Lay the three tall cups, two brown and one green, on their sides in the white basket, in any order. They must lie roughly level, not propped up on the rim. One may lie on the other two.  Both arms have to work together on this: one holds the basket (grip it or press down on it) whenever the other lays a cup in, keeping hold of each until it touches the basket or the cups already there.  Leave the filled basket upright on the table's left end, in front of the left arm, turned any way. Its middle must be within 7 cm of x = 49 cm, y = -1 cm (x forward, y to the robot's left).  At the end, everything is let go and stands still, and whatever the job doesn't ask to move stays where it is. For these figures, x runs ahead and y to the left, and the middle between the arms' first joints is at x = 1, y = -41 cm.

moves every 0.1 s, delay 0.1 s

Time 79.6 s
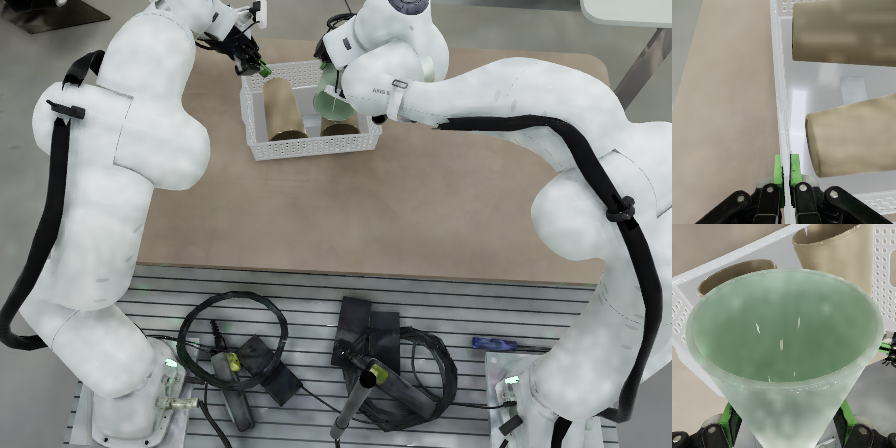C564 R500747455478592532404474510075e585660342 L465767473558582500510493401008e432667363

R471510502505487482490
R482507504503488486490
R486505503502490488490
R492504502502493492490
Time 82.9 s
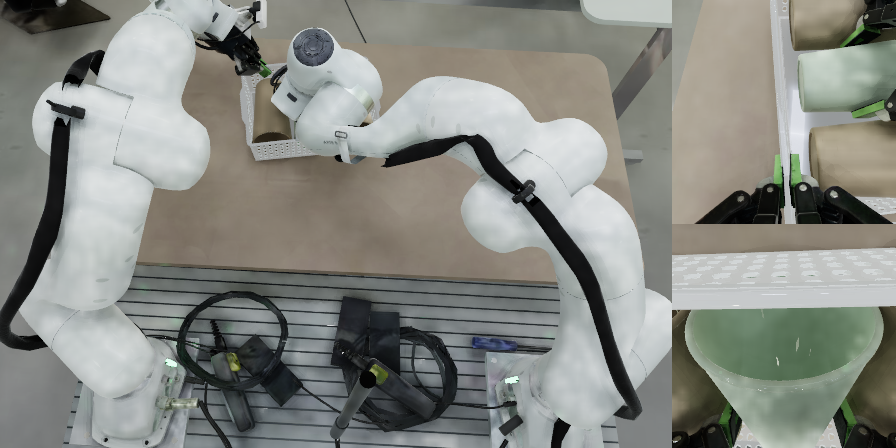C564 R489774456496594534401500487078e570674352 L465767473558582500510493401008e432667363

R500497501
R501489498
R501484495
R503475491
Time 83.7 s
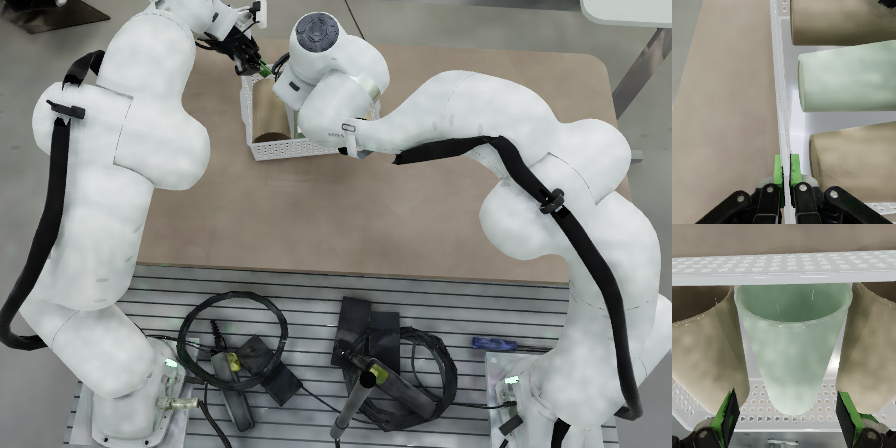C564 R492756451496594535401500487083e576666345 L465767473558582500510493401008e432667363

R521465493 L479501495
R522475497 L473501493
R519481499 L471501492
R514489500 L466501491
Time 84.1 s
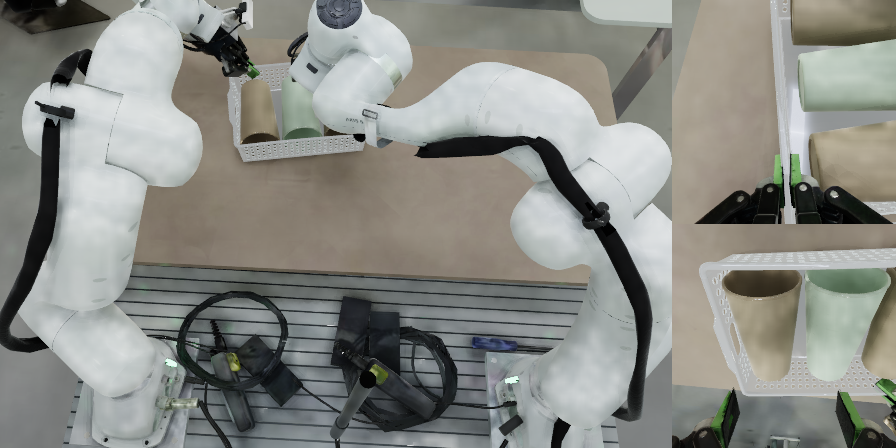C564 R501744450496594535401501487083e582660340 L455767472558581500510493401008e428665363

R511493500 L463501490
R505497499 L458501489
R501498498 L456501489
R499499499 L454501489
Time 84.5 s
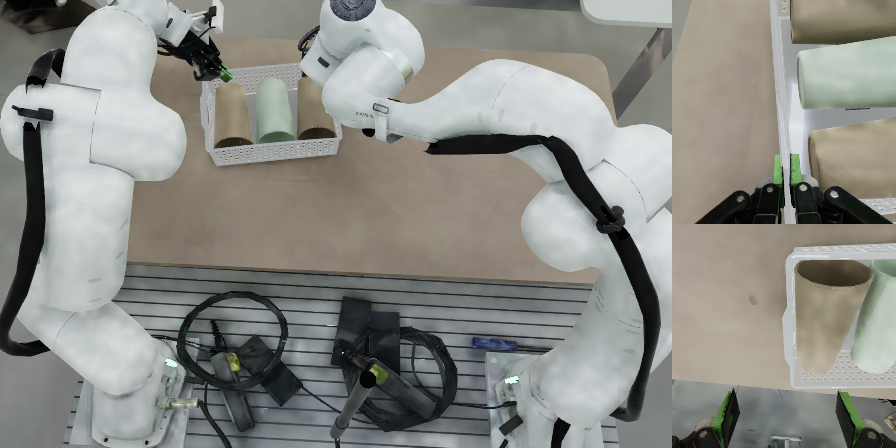C564 R504742451496594535401501487083e584658339 L444767470558582500510492401008e424664362

R500500500 L500500500500500500492
L500500500500500500492
L526500505
hold
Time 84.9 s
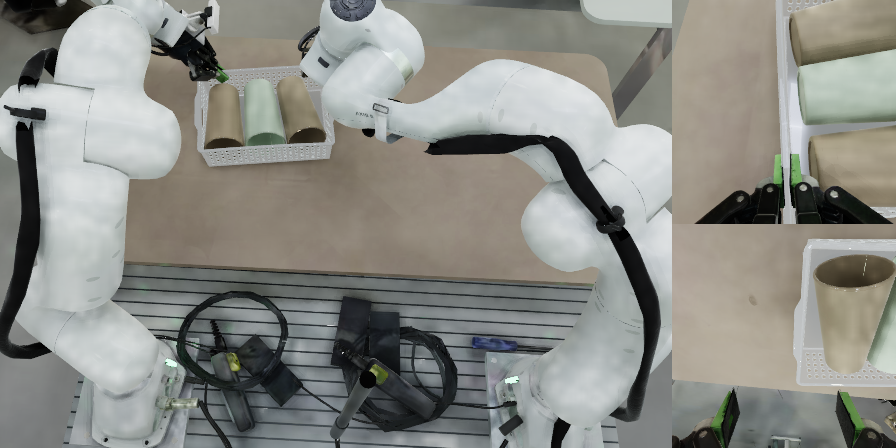C564 R504742450496594535401501487083e584658339 L444767470556583500510493401008e423663362

L495500499
L502500499
L505500500
hold
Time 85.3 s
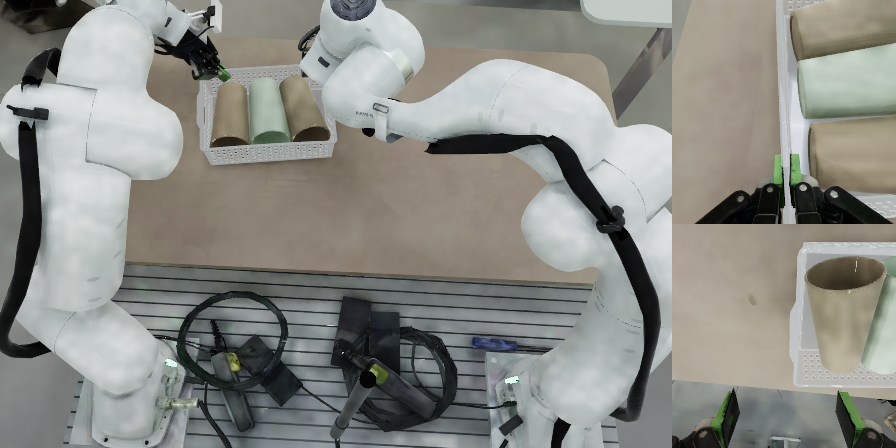C564 R504742451496594535401500487083e584658339 L443767470557582500511493401008e424663362

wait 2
L497497499
L494495498
L488494497
L485493496
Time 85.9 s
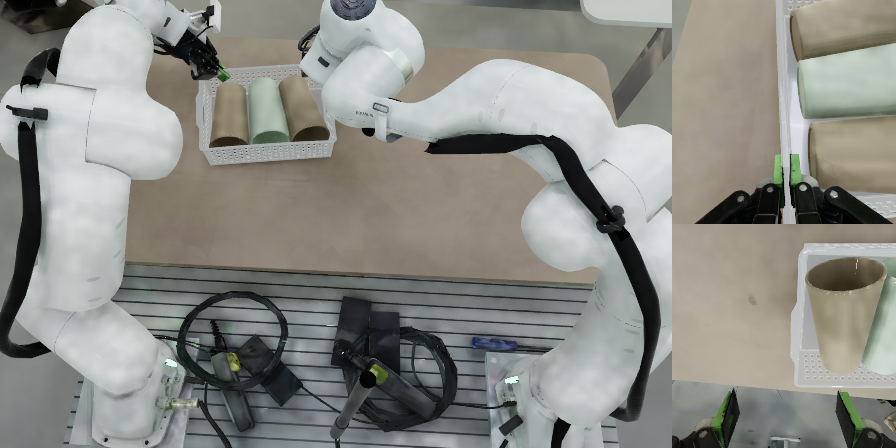C564 R504742450496594535401500487083e584658339 L440767470557582500511493401008e423663362

L482494495
L480496494
L475497493
L473496493
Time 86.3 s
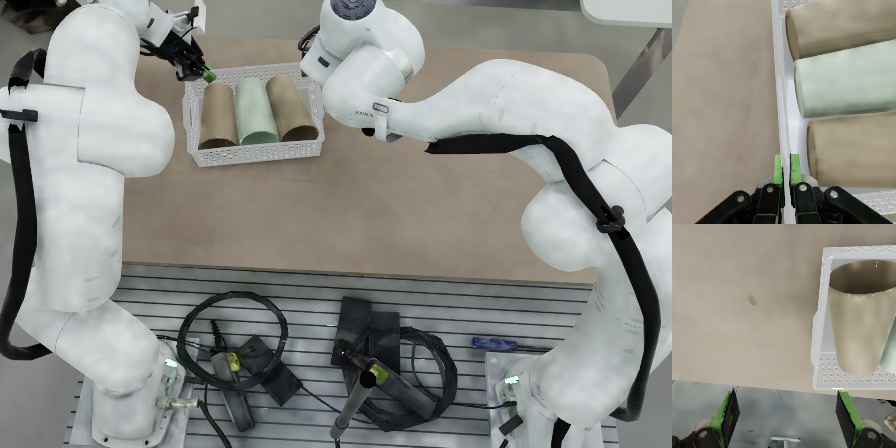C564 R504742450496594535401500487083e584658339 L432766468557582500511493401008e420662362

L469496492
L467496491
L465496491
L465495491
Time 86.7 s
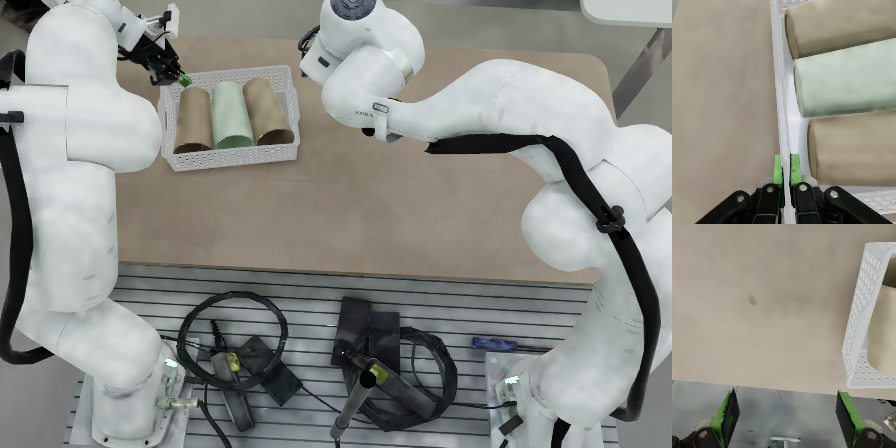C564 R504742450496594535401500487083e584658339 L417766465557582500511493401008e416661362

L466496491
L467496491
L470496492
L472496493
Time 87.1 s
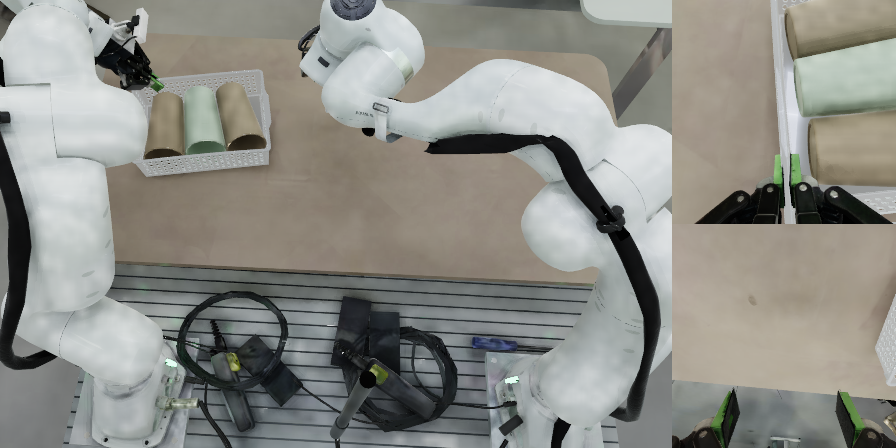C564 R504742450496594535401500487083e584658339 L403766461557582500511493401008e411661362

L477496495
L479497496
L484498496
L486499496
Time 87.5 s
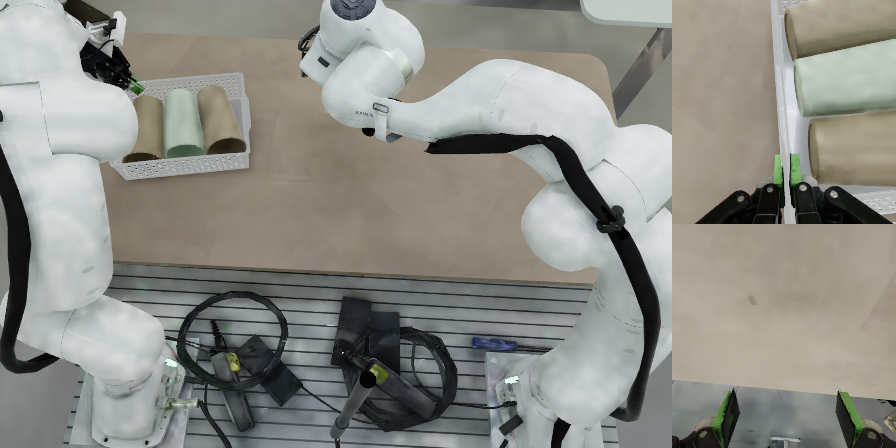C564 R504742450496594535401500487083e584658339 L394766459557582500511493401008e408662363

L490499497
L491500498
L495499499
L498499500
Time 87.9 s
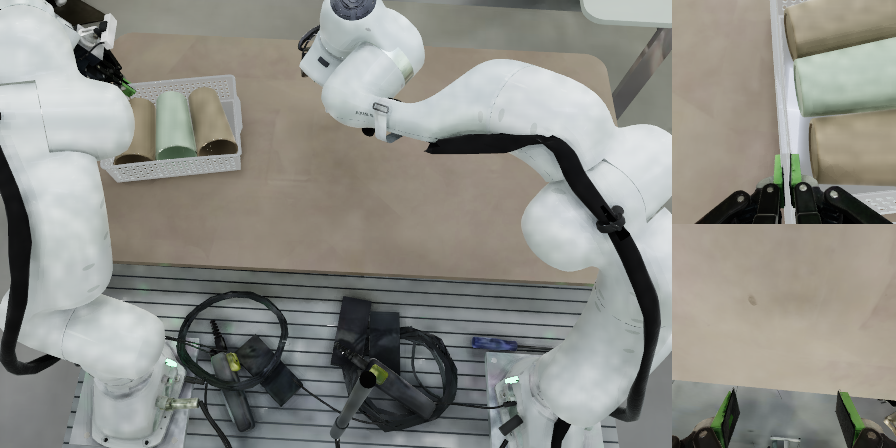C564 R504742450496594535401500487083e584658339 L391767458557582500511493401008e407662364

hold
hold
L499499501500500500514
L499499502500500500512
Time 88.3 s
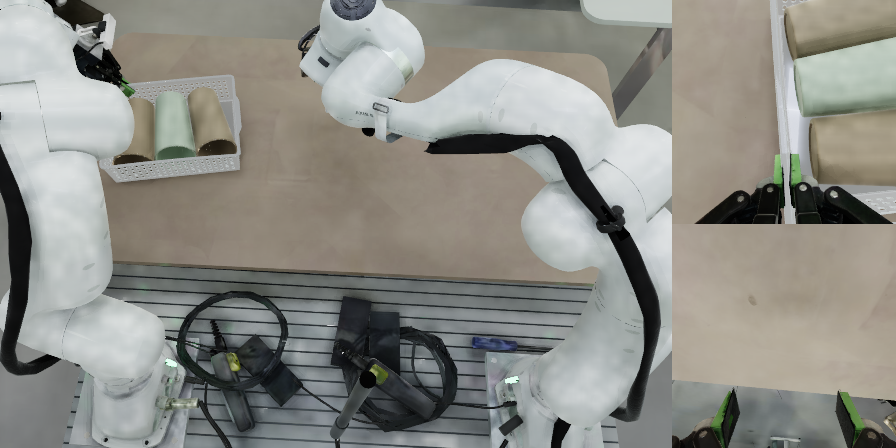C564 R504742450496594535401500487083e584658339 L391767458557582500511493401008e407662364

L499499503500500500512
L500498502
L497492501
L493486501
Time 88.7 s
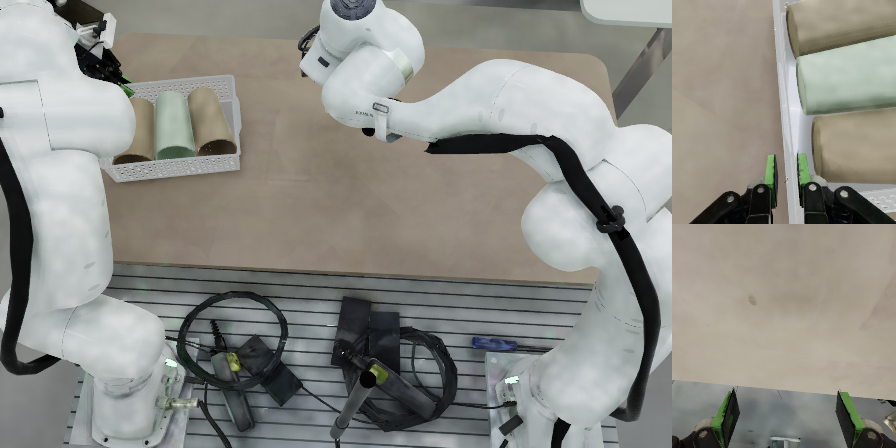C564 R504742450496594535401500487083e584658339 L390767459557582500511493401020e407662364

L489478500
L487473498
L486468498500500499540
L486466499500500499540
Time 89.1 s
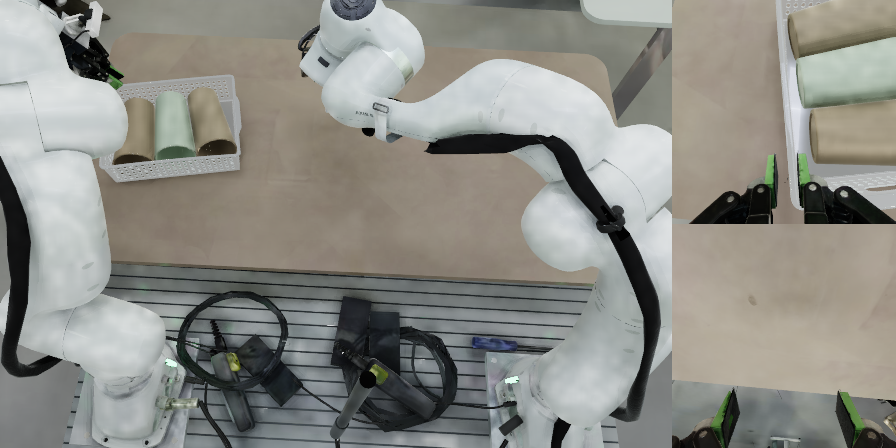C564 R504742450496594535401500487083e584658339 L385757459557582501511493401022e405661363

L489469499500501500540
L493474499499501500540
L497482499499500500540
L497487499500500500535
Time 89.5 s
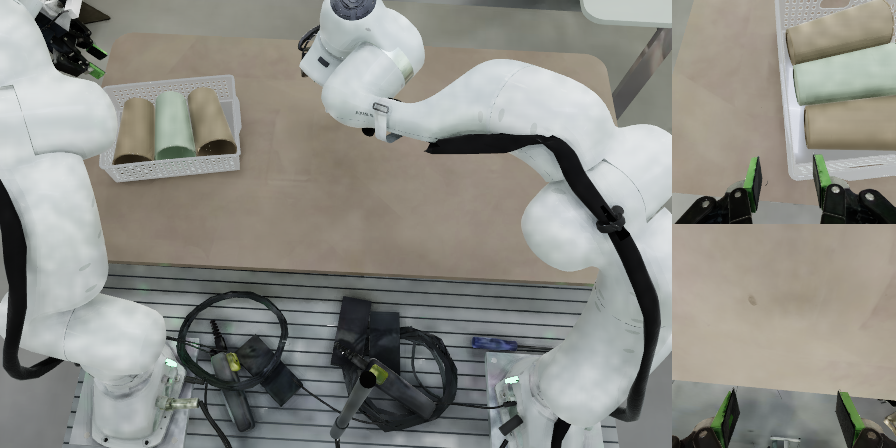C564 R504742450496594535401500487083e584658339 L381747460557582500510493401057e403660361

L498493498500500500526
L500495498500500499518
L500497499500500499509
L501498500
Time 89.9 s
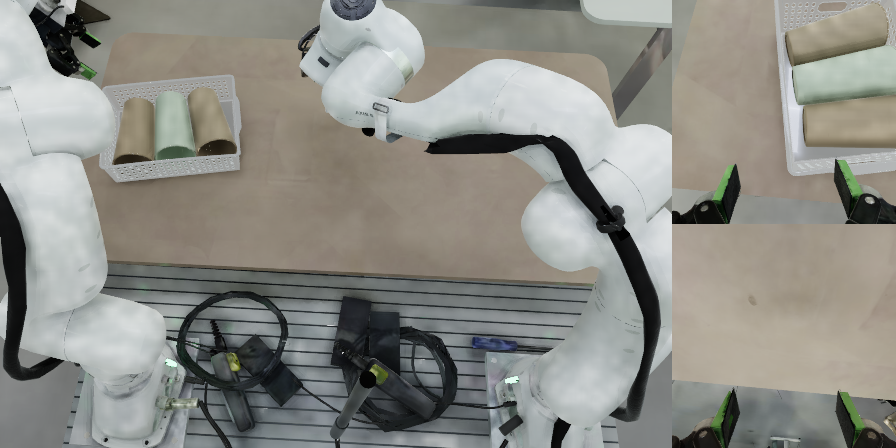C564 R504742450496594535401500487083e584658339 L380745459557582500510493401083e402660361

L501498500
L501498500
L500498500
L500498500
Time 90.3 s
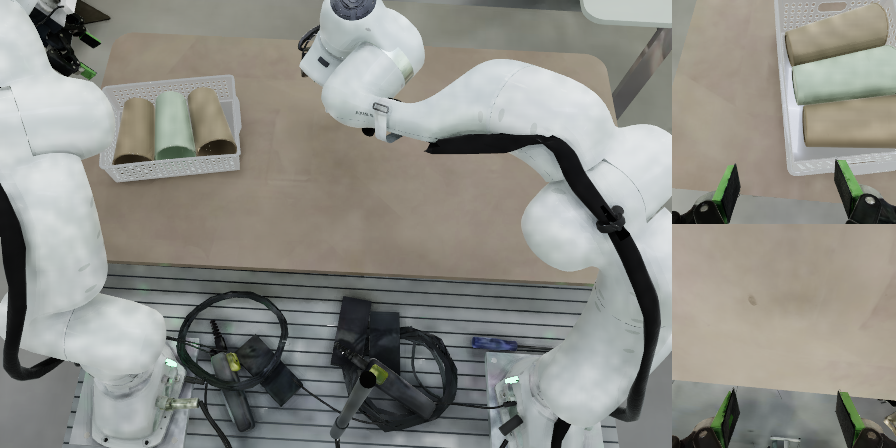C564 R504742450496594535401500487083e584658339 L381745459557582500510493401083e402660361

L500498499
L501498500
L501498500
L501498500
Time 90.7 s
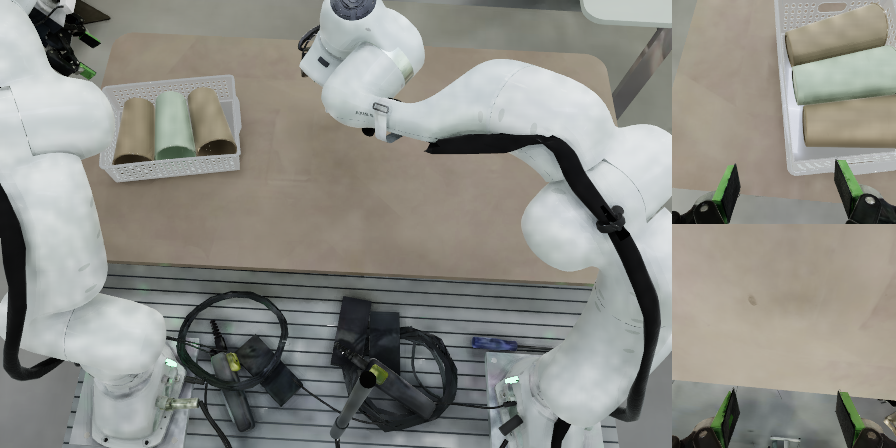C564 R504742450496594535401500487083e584658339 L380745459557582500510493401083e402660361

hold
hold
hold
hold
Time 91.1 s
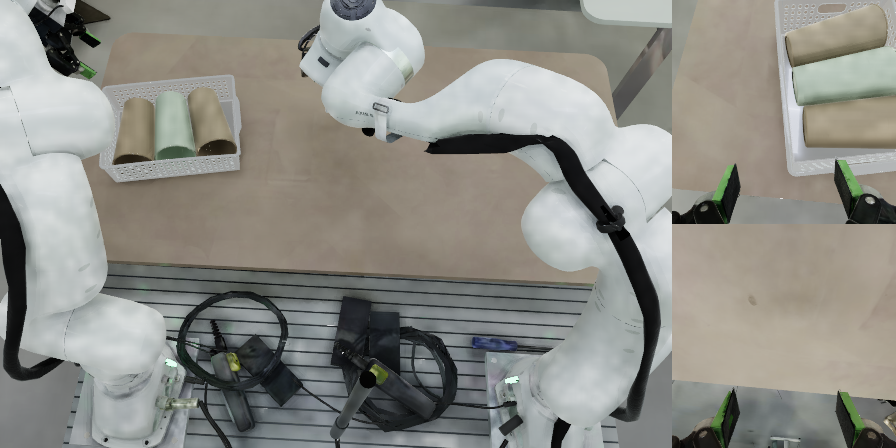C564 R504742450496594535401500487083e584658339 L381745459557582500510493401083e402660361

hold
hold
hold
hold
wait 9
done
